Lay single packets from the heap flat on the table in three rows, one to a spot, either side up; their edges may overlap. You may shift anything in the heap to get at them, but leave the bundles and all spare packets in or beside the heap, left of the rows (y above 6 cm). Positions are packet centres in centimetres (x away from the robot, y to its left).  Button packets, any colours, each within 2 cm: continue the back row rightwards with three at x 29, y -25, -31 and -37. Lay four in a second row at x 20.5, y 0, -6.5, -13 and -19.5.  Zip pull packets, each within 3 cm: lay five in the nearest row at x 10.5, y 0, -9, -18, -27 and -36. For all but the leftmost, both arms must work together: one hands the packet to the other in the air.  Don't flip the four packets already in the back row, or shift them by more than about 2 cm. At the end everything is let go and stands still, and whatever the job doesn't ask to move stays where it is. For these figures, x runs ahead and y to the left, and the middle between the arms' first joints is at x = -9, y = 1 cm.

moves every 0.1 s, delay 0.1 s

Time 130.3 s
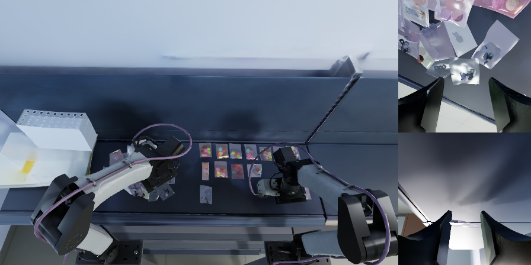C558 R598724317521598502496499600040 L471714325483594529582498557063

R500503494498501500520
R500502496499501500513
R500501498
hold
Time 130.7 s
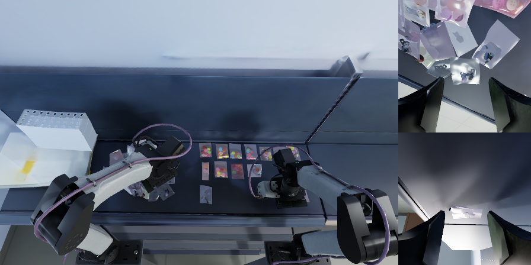C558 R598725316521598500496501600059 L471714325482594529582498557063

hold
hold
hold
hold
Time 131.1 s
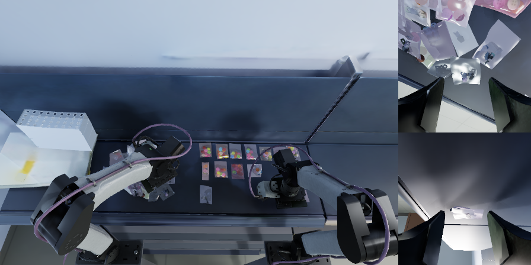C558 R598725315521598500497501600059 L471714325482594529582498557063

hold
R500490499 L501509500500500501500
R499480499 L501519499500499502500
R490471497500494499510 L501524499
R482463497501489499510 L502527501
R472467494501483498506 L504518505
R469476489500481497500 L506511507504500499500
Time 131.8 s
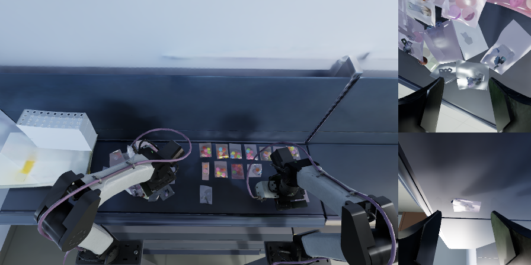C558 R592718315521598503487499599068 L469720323479594526581502558063

R468483486499481497500 L506506508504501499500
R472484487500482496500 L505506506503501500500
R483486491501488497500 L504505505
R486486494502490497500 L504505504
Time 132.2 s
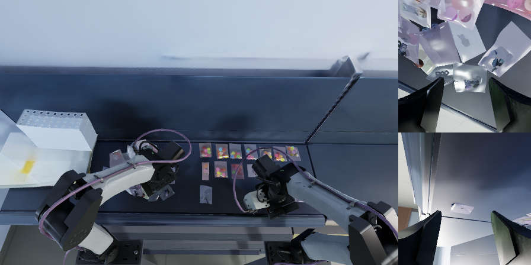C558 R581717311521598505465502594068 L470720324481594527581500558063

R488486496503491497500 L503505503
R486485497503489497500 L502504502
R488485499504491497500 L500502502
R494485502504494498500
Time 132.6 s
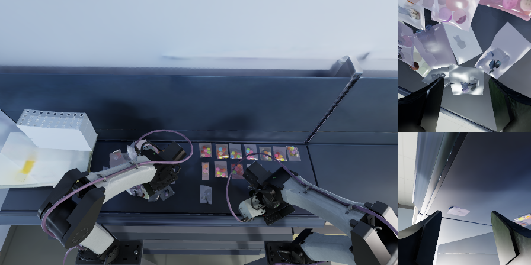C558 R576716309522597507456503590068 L471722325480594529582499558063

R495485503504495498500 L500502500
R495485503504495498500 L500504499
R493485502504494498500 L499506499
R493486502504494498500 L499506499
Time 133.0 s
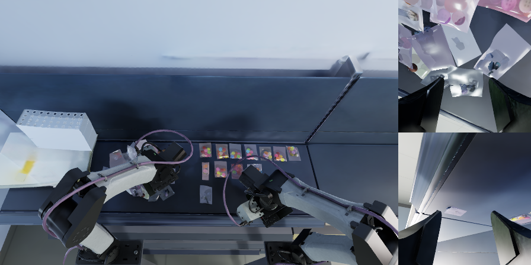C558 R574716308522597508451503587068 L471723325480594529582500558063

R493486502504494498500 L500506500
R496486503504496498500 L501504501
R498486504504497498500 L500502500
R501487505504498498500
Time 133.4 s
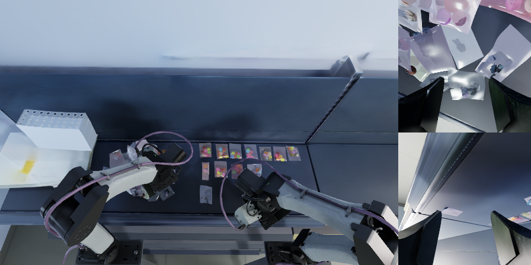C558 R572715308521597510448503585068 L471724325480594529582500558063

R501488505504498498500
R501488505504499498500
R501488505504499498500 L500500500500500500495
R501489504503499499500 L500500500500500500495
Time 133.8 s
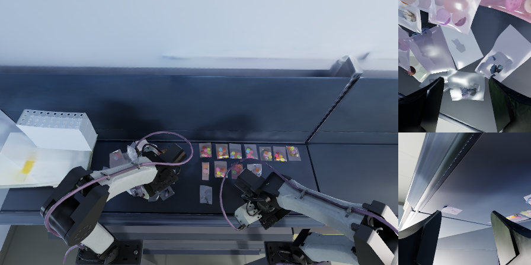C558 R572714308522597511448502585068 L471724325480594529582500558061

R501493502 L500500500500500500494
R501496501 L500500500500500500494
L500500500500500500494
L500500500500500500494
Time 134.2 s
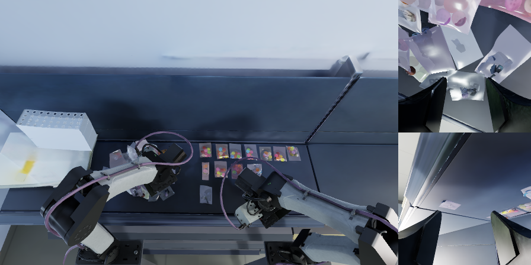C558 R572712309523596513447501585068 L471724325480594529582499558053

L500500500500500500494
L500500500500500500494
L500500500500500500494
L500500500500500500494
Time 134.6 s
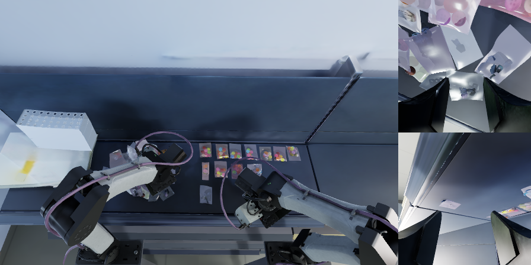C558 R572712309523596513447501585068 L471724325480594529582499558046

L500500500500500500495
L500500500500500500495
L500500500500500500507
hold
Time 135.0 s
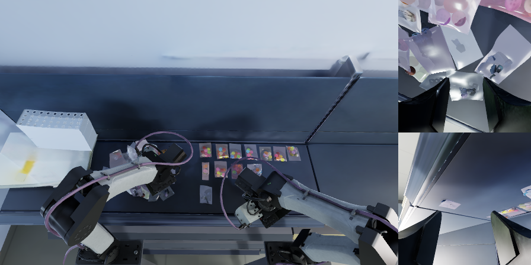C558 R572712309523596513447501585068 L471724325480594529582499558046

hold
hold
R491498498500495500500 L500490500
R483494495501490499500 L500481500
R473490492501484498500 L502469500
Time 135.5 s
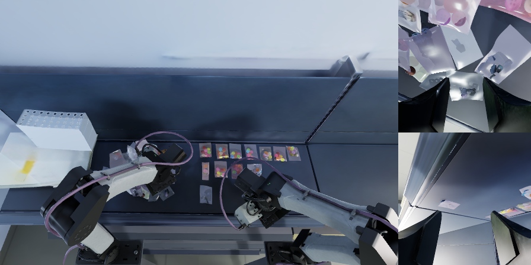C558 R569711309522596515443500582068 L470724325480594529582500558046

R471488490501481497500 L505458501500502499500
R471488490501480496500 L514453502501505498500
R473489490501480494500 L518455500500508499500
R473489491501480494500 L525464497497512500500
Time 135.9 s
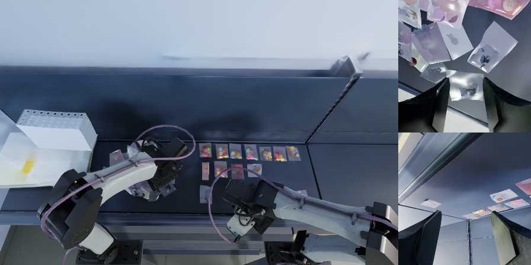C558 R557707306516596522426497567068 L475714327482593531583498555046

R472489492502479494500 L528471497496514500500
R470490494502479494500 L531479497494516501500
R469492495502478494500 L533486495493518501500
R468494497502478494500 L536488495492519501500
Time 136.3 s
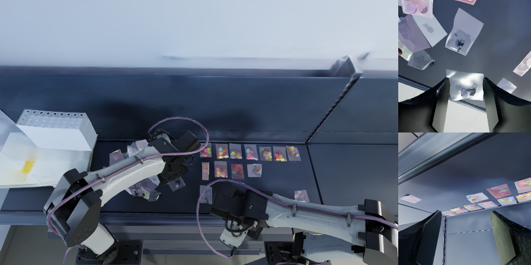C558 R545703303512595527413497549068 L485707328487593533590497544046

R468495499503478494500 L538487495492519500500
R466497501503479495500 L539487496492519500500
R464499502503480495500 L538487495492520500500
R461502504502481496500 L537488494492520501500
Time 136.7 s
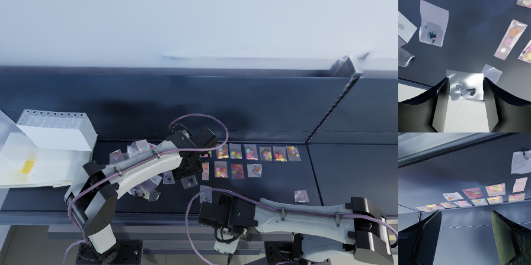C558 R535700302509595531404499530068 L498704329492594532596498528046

R458503506502481498500 L536488494492520501500
R456505507502481499500 L534488494492519501500
R454505507503481500500 L531489493492518501500
R459505516503484501500 L525491493493516501500
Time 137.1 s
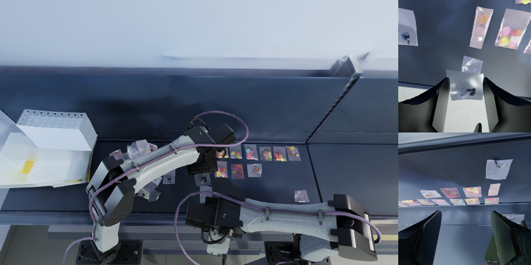C558 R523701303506594533401502513068 L511701331498595530599499512046

R466505524502487501500 L519493492493514502500
R476504523502491501500 L511495491494510502500
R484504525502494501500 L505496491494507501500
R489505523502496501500 L501497491495505501500
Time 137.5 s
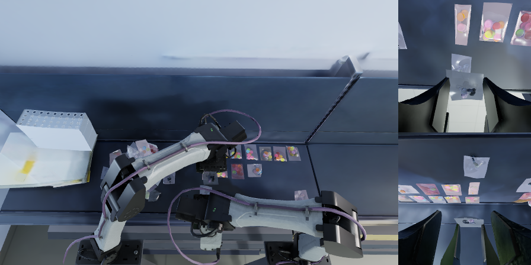C558 R516701308502594534400501503068 L515699330499596529600500503046

R492505523501497501500 L501497492495504500500
R492505521 L502497494496504500500
R491505517 L502497494496503500500
R490505514 L502497494496503500500
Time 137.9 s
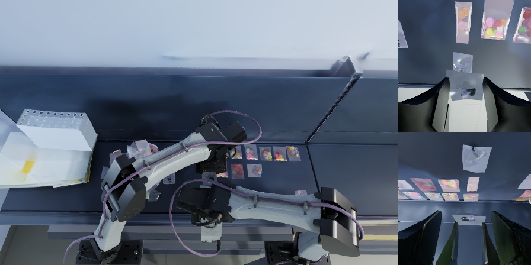C558 R516701313502594534400502502068 L515699330499596528600501502046

R491506514 L502498495496503500500
R492506514 L501499496497502500500
R492506515 L500500497
R492506513
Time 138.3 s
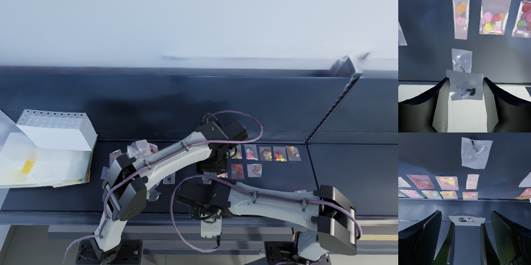C558 R516701316502594534400502501068 L516699328500597525600501500046

R492506510500499501495
R492506507500499501495
R492506505500499501494
R493506505500500502494
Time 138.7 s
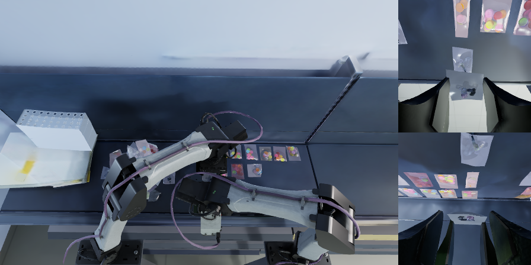C558 R516700317502594535400502501063 L515699328499597524600501499046

R494506505500500502494
R494506504500500501494
R496504503500500501494
R497502501500500501494
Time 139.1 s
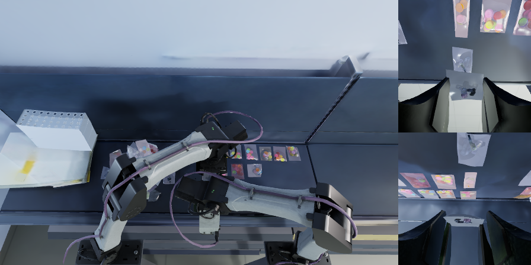C558 R515702318502594535400502501054 L515699328499597524600501499046

R498500500500500501494
R499500500500500501494 L502500501
R499500500500500501494 L502500502
R500500500500500500494 L503500502
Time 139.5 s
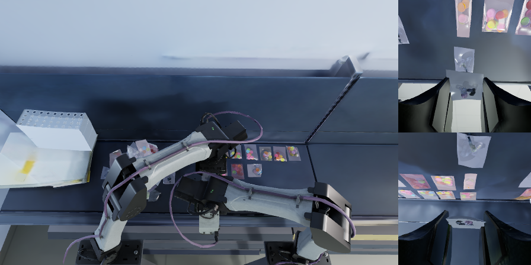C558 R515702318502594535400502501048 L515699328498597524600502499046

R500500500500500500495 L503500502
R500500500500500500495 L503500501
R500500500500500500507 L503500501
L502500501
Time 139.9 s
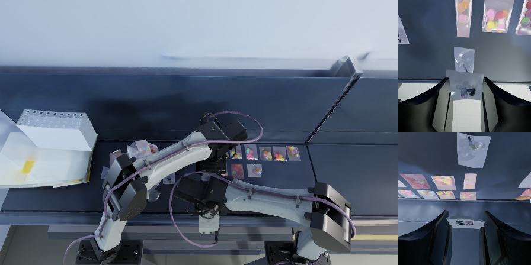C558 R515702318502594535400502501048 L515699328498597524600502499046

hold
hold
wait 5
L501500501501500499520
L501500501501500499520
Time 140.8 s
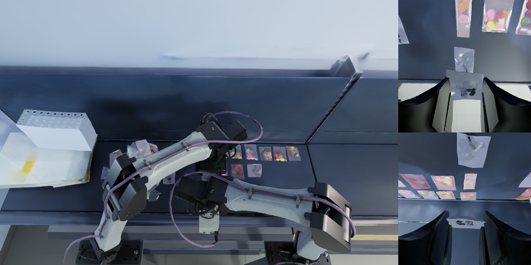C558 R515702318502594535400502501048 L515699328499597524600501499052

L500500500500500500514
R502500499 L497500498
R502500499 L496501498
R502500499 L496500498
R506501491499501499500 L497499505
R510501483499502499500 L497497513
R521503482498510499500 L494497519
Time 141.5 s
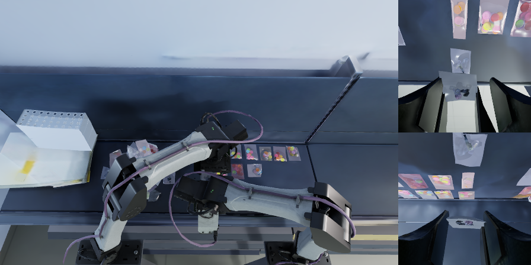C558 R514702319501594535400500501048 L516699329500597525600500500065

R532505481498517499500 L491497524
R540504485497523500500 L483500524501500501500
R544503489497527500500 L479503521
R546502492497529500500 L476507515
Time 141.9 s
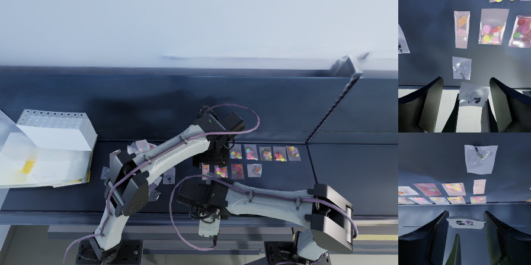C558 R520705315506594533401500516048 L514698336500597525600499502065

R547503493497530500500 L473511509501501502500
R550504494497530500500 L471510505
R549504493497530500500 L472502506505501499500
R548503492497530500500 L473495509507501496500
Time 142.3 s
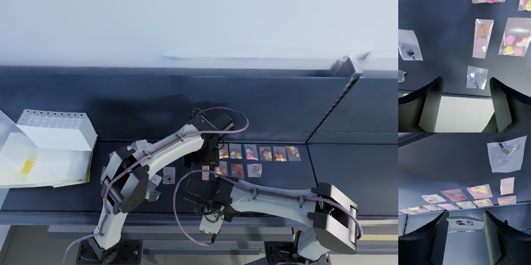C558 R531707316512595528409500541048 L505707336494598521600505503065

R547503492497530500500 L473494511508500496500
R548504492496530500500 L472497512508500497500
R548504491496530500500 L471500511507500497500
R548504490496529500500 L471502511507501498500
